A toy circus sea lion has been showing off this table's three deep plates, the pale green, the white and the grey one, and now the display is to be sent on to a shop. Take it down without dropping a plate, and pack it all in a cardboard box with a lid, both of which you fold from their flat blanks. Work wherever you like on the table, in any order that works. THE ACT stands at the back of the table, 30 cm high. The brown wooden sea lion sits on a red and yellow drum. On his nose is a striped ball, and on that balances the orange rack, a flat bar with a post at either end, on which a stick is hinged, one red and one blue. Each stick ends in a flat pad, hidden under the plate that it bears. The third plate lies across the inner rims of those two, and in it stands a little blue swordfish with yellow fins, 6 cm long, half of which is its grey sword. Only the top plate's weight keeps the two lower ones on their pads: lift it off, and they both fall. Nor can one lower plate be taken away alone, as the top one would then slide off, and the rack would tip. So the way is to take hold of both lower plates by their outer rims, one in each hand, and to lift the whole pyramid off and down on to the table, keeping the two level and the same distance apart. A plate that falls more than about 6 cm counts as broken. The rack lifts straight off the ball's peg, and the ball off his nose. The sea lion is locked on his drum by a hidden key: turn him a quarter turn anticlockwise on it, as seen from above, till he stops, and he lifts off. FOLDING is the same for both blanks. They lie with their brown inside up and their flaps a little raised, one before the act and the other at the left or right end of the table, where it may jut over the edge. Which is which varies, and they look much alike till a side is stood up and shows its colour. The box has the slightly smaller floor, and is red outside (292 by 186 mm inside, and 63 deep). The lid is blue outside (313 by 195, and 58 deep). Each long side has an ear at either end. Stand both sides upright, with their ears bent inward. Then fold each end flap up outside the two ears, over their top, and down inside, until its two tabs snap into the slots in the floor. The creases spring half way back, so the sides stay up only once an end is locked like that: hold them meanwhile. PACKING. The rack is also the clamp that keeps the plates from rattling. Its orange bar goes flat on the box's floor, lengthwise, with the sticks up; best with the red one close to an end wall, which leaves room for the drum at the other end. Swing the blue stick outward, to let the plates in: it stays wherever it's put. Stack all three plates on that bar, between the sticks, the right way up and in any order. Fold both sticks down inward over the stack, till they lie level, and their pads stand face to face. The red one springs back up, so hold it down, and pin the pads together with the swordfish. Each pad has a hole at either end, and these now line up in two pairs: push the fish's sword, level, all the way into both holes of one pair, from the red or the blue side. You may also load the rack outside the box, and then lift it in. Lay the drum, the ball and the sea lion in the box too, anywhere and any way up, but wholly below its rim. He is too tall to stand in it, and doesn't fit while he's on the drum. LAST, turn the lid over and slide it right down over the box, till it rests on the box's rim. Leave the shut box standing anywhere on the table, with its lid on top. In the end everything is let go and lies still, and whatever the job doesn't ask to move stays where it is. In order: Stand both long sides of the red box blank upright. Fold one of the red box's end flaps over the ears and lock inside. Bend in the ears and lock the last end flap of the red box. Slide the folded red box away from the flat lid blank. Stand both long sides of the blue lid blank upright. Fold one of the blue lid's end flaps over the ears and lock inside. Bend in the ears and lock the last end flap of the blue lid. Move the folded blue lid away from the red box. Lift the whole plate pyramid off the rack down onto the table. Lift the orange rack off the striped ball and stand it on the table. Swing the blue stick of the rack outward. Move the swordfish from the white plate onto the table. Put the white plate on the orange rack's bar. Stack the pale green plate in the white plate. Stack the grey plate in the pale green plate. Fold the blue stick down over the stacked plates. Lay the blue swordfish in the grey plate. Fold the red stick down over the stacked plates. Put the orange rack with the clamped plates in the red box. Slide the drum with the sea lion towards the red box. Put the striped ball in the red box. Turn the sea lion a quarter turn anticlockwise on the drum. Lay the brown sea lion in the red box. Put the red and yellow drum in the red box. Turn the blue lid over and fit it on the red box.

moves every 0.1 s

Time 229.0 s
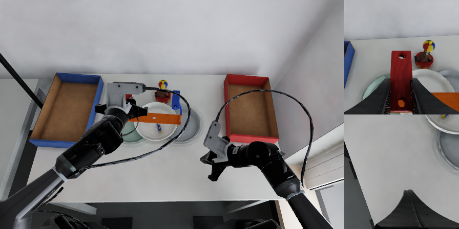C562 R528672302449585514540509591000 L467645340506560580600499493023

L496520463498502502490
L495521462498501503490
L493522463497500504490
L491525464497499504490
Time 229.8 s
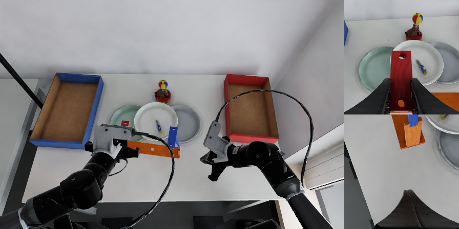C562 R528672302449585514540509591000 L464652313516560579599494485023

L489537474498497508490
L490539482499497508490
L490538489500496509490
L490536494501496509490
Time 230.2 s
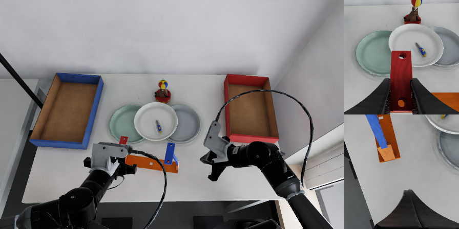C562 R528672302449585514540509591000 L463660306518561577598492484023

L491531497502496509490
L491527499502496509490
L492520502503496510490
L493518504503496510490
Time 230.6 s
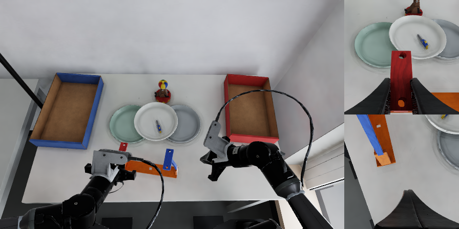C562 R528672302449585514540509591000 L462667303518562576598491484023

L493517505503496510490
L494518505503496510490
L494519506503496511490
L495519506503497511490
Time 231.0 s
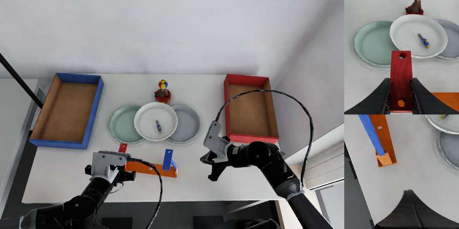C562 R528672302449585514540509591000 L462669303519561577598490484023

L494519506503497511490
L493517506503497511490
L493514506503496511490
L492512507503496511490
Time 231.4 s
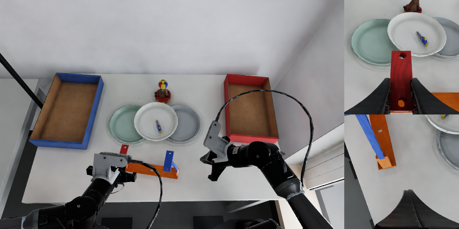C562 R528672302449585514540509591000 L462670303520561577598489484023

L492511507503496512490
L492511507503496512490
L492511507503496512490
L491511507503496512490
L491511507503496512490
L491511507503496512490
L491511507503496512490
L491511507503496512490
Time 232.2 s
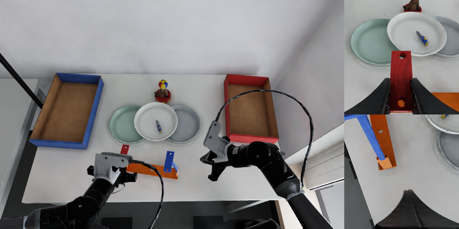C562 R528672302449585514540509591000 L463671303519561577598490483023

L491509506502495510490
L492506504502496507490
L494503503501497504490
L495502502501498503490
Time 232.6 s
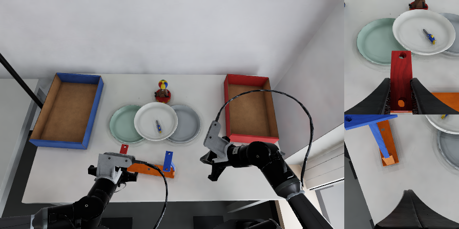C562 R528672302449585514540509591000 L462673304514561578599497485023

L495501502501498503490
L495501502501498503490
L495501502501498503490
L495501502501498503490
L495501502501498503490
L496502501500498503490
L497501501
hold
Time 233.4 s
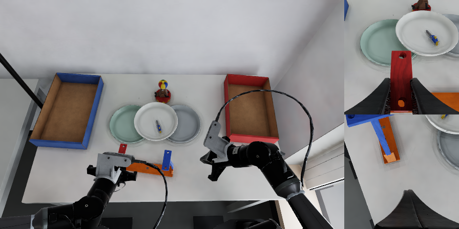C562 R528672302449585514540509591000 L461673304512561578599498486023

hold
hold
R486497503502498500500 L503502498
R472494506504496500500 L507504496
R474494507504496500500 L507503496
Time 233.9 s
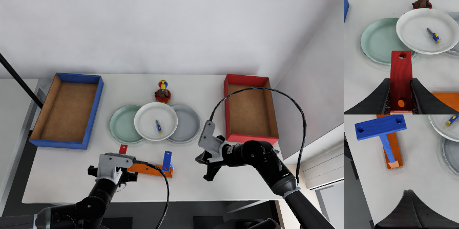C562 R524671302448585512537509592000 L461674304511561578599500486023

R472492511505497499500 L508502496
R468490513506496499500 L508501496
R474492511506498499500 L506500497
R472491511506497500500 L504501498
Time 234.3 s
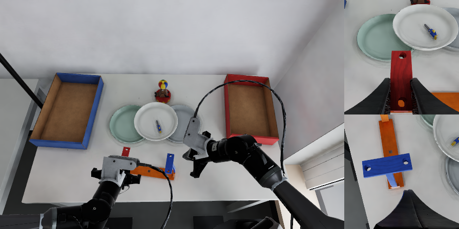C562 R514670304448585511532507594000 L463676303510562578599501486023

R468489511507496500500 L502503499
R472489511507497500500 L501503500
R469489509506497500500 L500503500
R465489508505496501500 L499504499
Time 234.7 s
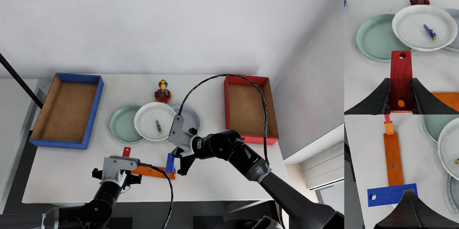C562 R503668305449585510526505596000 L464676303510562578599500487023

R470489508505497501500 L499504499
R476490507505498501500 L499503499
R481489507505498501500 L500502499
R488499505505499502500 L500502499
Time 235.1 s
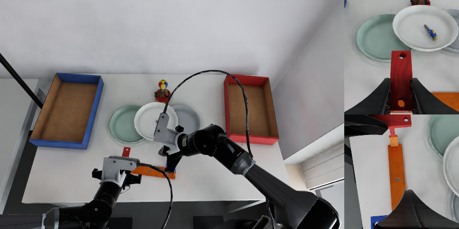C562 R494668306449586507522505597000 L463676303510561578599499487023

R494509503505500502500 L500502499
R499518503505501502500 L500502499
R502522504505501502500 L500502499
R506513504505501502500 L500502499
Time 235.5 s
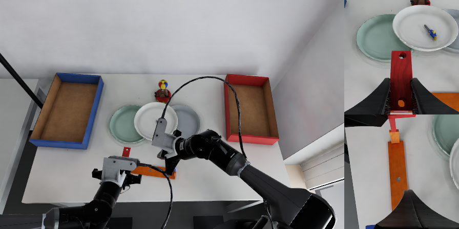C562 R494676305449586507522505597000 L463676303510561578599499487023

R510502503506500502500 L500502499
R522491501505502501500 L500502499
R535484500505504500500 L500502499
R537483499504505499500 L499502499
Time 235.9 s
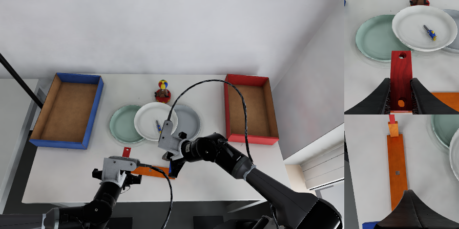C562 R498677305449586508523505597000 L464676303511561579599499487023

R539487497504506497500 L499502499
R538492497503506496500 L499502499
R531495498503505497500 L499502499
R527498499502505497500 L499502499
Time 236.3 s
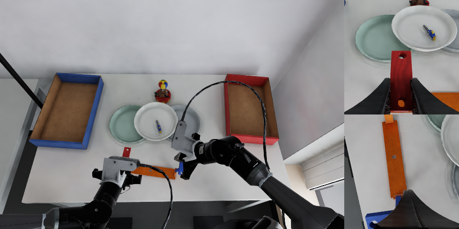C562 R508674303452587511528504596000 L464676303511561579599499487023

R524500499502504497500 L499502499
R524501499502504497500 L499502499
R522501500503504497500
R519501500503503497500
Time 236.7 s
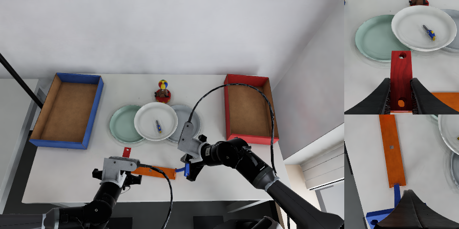C562 R513675303454588512532504595000 L464676303511561579599499486023

R515500501503502498500
R514500501503502498500
R515501500503503498500
R515502500503503498500
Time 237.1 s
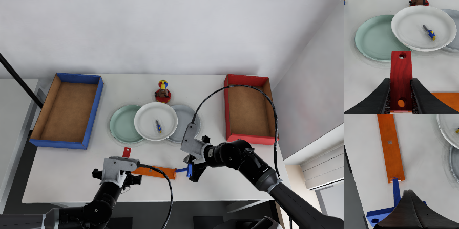C562 R516676302455589513533503594000 L464676303511561579599500486023

R514501501503502498500
R511500502503502498500
R509499502503501499500
R508499502503501499500
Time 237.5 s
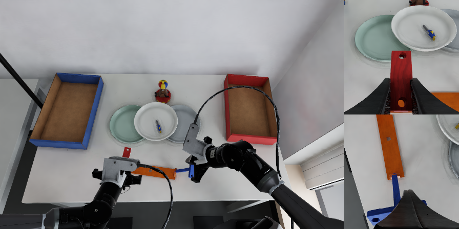C562 R517676302456589513534503594000 L464676303511561579599500486023

R508499502503501499500
R507498502503501499500
R507498502503501499500
R507498502503501499500
R507498502503501499500
R507498502503501499500
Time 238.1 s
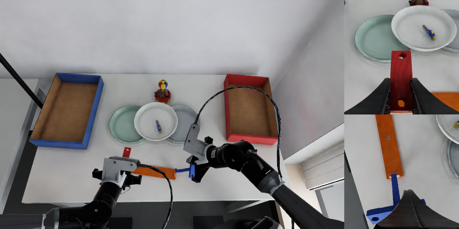C562 R518676302456589514535503594000 L464676303511561579599500486023

R505499502
R503500501
hold
hold
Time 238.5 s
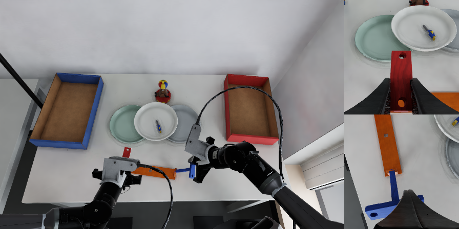C562 R519676302457589515535501594000 L464676303511561579599500486023

hold
R500499502
hold
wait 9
R493486500 L500500500500500500522
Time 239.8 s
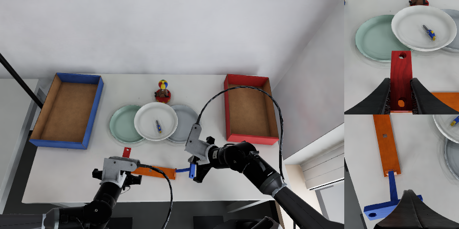C562 R519676303457589516536501593000 L464676303511561579599500486025

R486473501 L500500500500500500522
R483469500 L500500500500500500518
R482479507499506500528 L504494502
R481492517498513500528 L505493503
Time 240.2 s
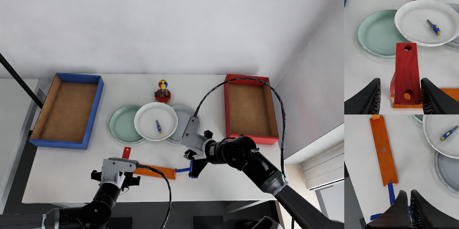C562 R515667305457588519540500592017 L462678302509562578599501487044

R483499521498516500519 L505483492500502497500
R484499522499515500500 L505473480498504496500
R485497521501514501500 L504465472496505496500
R488496515502510501500 L501470479497503497500
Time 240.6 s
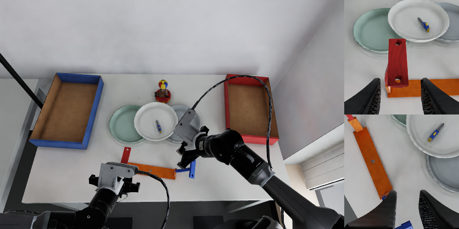C562 R511667311461589524556502583027 L464673295514565575598498483044

R486496518502512501500 L495478491499505505477
R483495523503516501500 L491484501500508512477
R480497528503519501500 L488485505501511517488
R481498530504521502500 L487485507501512519500
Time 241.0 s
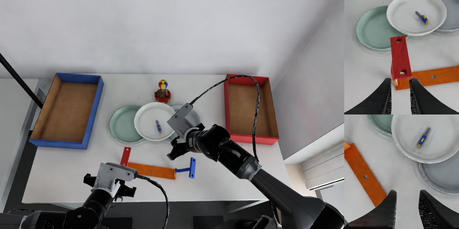C562 R506668317466589531571502571027 L461669294513569571596510473022

R482501529504521502500 L487485508501512519500
R482503528504521502500 L488486508501512519500
R487500520504514501500 L492488506501509512500
R489499518505512501500 L494488506501508510500
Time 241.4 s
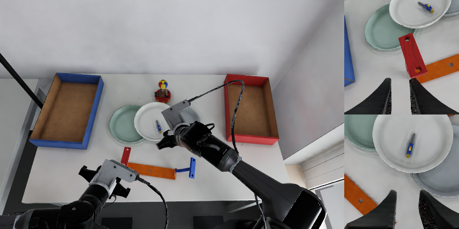C562 R502672323474589537585503553027 L457668295507572569588528461022

R490498517506511500500 L496488506500507509500
R490498517506511501500 L497488507500508509500
R492496514506507501500 L499489506500506506500
R494495512505506500500 L501490506501506504500
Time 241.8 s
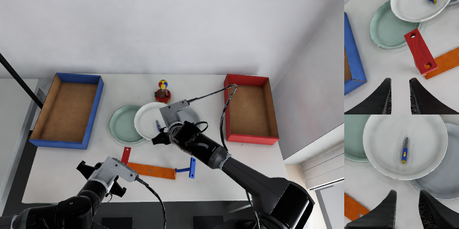C562 R500675327479589540591503541027 L454667296503574567581538455022

R494494512506505500500 L502489506501506502500
R495494512506505500500 L503489506500506502500
R496494511505505499500 L504489506500507502500
R495493511505505500500 L506489506500508501500
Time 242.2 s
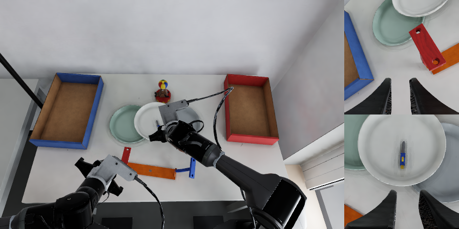C562 R498676329481589542594504534027 L452666297500576565576543451022

R496493510506505499500 L506490507501508500500
R499492507505502498500 L508490506501506498500
R500490505505500498500 L510490505502504496500
R501488504505498498500 L512490504502503494500
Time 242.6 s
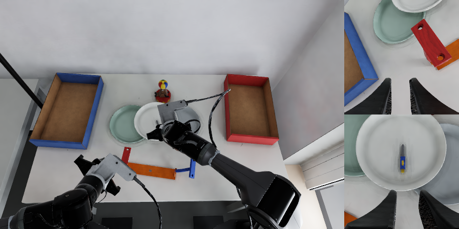C562 R497678331483588544596504529027 L451666298498577564572546447022

R501488503505498498500 L512490503503503494500
R501488503505498498500 L512490503503503494500
R501488503505498498500 L511490504502503494500
R501488504505498498500 L511490504502502494500
R501488504505498498500 L511490504503502494500
R501490503504499498500 L512490504503503494500
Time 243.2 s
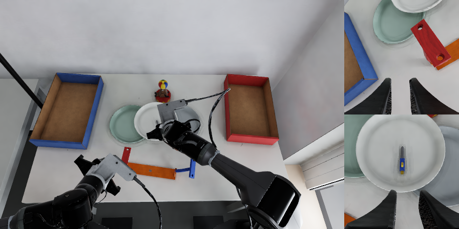C562 R497677331483588545595503530027 L451666298499577564572545447022

R501491502504499499500 L511490504503503494500
R501491501503499499500 L511490504503502494500
R501492502503499499500 L511490504503502494500
R501492502503499499500 L511490504502502494500
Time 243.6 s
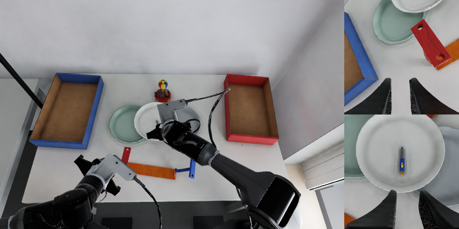C562 R497677331483588545595503530027 L451666298499577564572545447022

R501492502503499499500 L511490504502503494500
R501492501503499499500 L511490504503503494500
R501492501503499499500 L511491504503503494500
R501492501503499499500 L511491504503503494500
R501492502503498499500 L511491504503503495500
R501492502503498499500 L511491504503503495500
R501492501503499499500 L511491504503503494500
R498505506503499499500 L510490504503503494500
R494518510503499499500 L510490504503503495500
R492527517 L510491505503503495500
R491531520502500500500 L510491505503503495500
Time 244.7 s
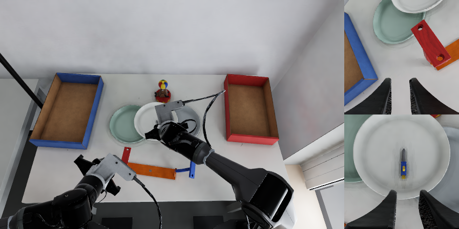C562 R495681333484587546595502530027 L451666298499577564572545448022

R491530522 L510490505502503495500
R494525523 L511490505502503494500
R496514520503500500500 L511490505503503494500
R496508518504500501500 L512490504503503494500
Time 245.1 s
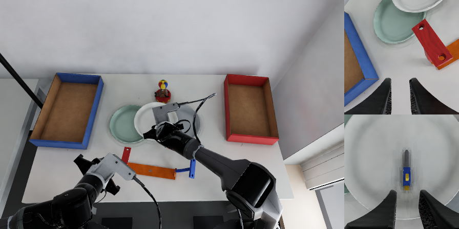C562 R493694338485588545596501530027 L451666298498577564572545447022

R496504516504500501500 L512490504503503494500
R496503515504500501500 L511490504503502494500
R497501514503500501500 L511490505503502494500
R498499512503500502500 L511490505503502494500
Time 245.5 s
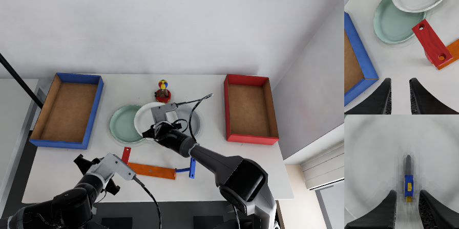C562 R492698341486588545596500529027 L451666298498577564572545447022

R499496511503500502500 L511490505503502494500
R499496510503500502500 L511490505503503494500
R498496510503499501500 L511490505503503494500
R498497510503499501500 L509491504502502495500
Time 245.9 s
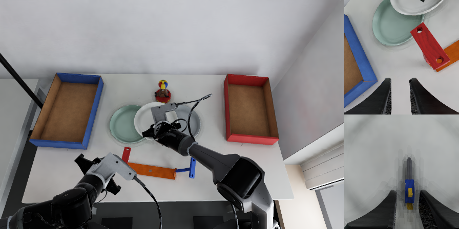C562 R491701343486588545596501529027 L452665298500577564572545447022

R499495510503499501500 L507492504502502496500
R499492509504500501500 L507492503502502496500
R500490507504500501500 L508493503502502496500
R500489506504500502500 L508493503502502496500
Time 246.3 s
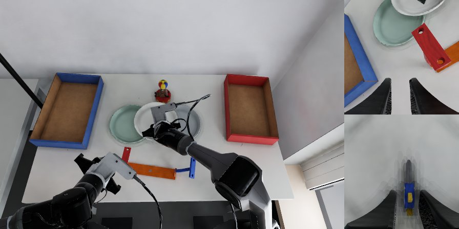C562 R491702344486588545596500529027 L451665298500577564573544447022

R499489505503499502500 L508493503502502496500
R499489505503499501500 L508493503502503496500
R500489505 L508493503502503496500
R500489504 L508493503502502496500
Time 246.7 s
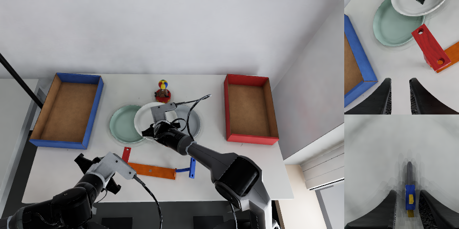C562 R491702344486588546596501528027 L452665298500576564573544447022

R501490504 L507493502502502496500
R501490504 L507493502502502496500
R501490504 L507493503502502496500
R501490504 L507493503502502496500
R501490504 L507493503502502496500
R501490504 L507493502502502496500
R501490504 L507493502502502496500
R501491503 L507493503502502496500
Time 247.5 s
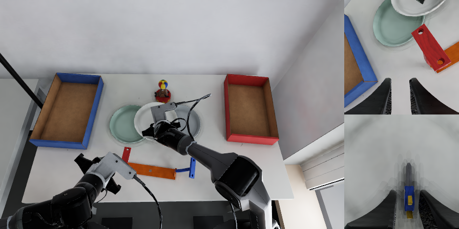C562 R491702344486588546596500529027 L452665298500576564573544447022

R500492502 L507493503502502496500
R500492502 L507493503502502496500
R500492502 L507493502502502496500
R499492502 L507493502502502496500
R499492502 L507493503502502496500
R499492501 L507493503502502497500
R500493501 L507493503502502497500
R500493501 L507493503502502496500
R500493501 L507493503502502496500
R500493501 L507493503502502497500
R500493501 L507493502502502497500
R500494501 L507493502502502496500
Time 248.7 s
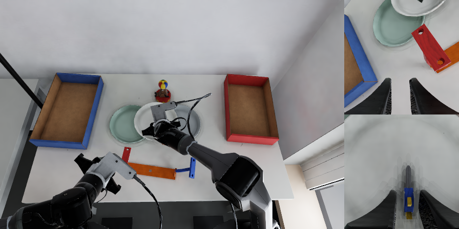C562 R491700345485587547596501529027 L452665298500576564573544447022

R500496501 L506493503502502496500
L507493503502502497500
L507493503502502497500
L507493503502502496500
R502501500 L507493503502502496500
R504503501 L507494503502502497500
R504511500 L507493502502502497500
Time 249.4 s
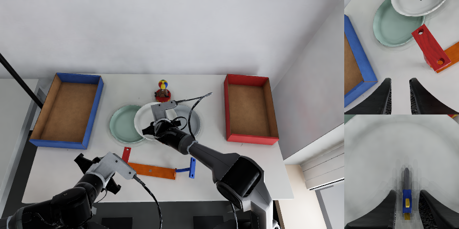C562 R491700345485587548596500529027 L452665298500576565573544447022

R504519498 L507493502502502496500
R502517497499501501495 L507493503502502496500
R501513497499501501495 L507493503502502497500
R501510497499501500492 L507493503502502497500
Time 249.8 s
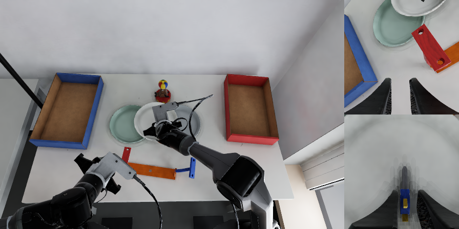C562 R492701345484586549596501529022 L452665298500576565573544447022

R501510497498500500492 L507493503502502497500
R501510497498500500492 L506493503502502496500
R501509497498500500493 L506493503502502496500
R501510497498501500494 L506495502502502497500
